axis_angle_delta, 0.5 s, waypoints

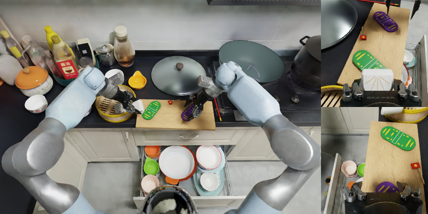R 534 -110 88, -2 47 -88, 100 5 0, 80. L 562 125 93, 13 -54 -83, -97 -23 0, 66. Camera 2 18 891, 58 0 -82, 0 -100 0

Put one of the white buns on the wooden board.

right position: 0.0 0.0 0.0
left position: -2.2 -8.1 -2.3; rotation: -0.05 -0.04 -1.00 7.2; gripper: 2.5
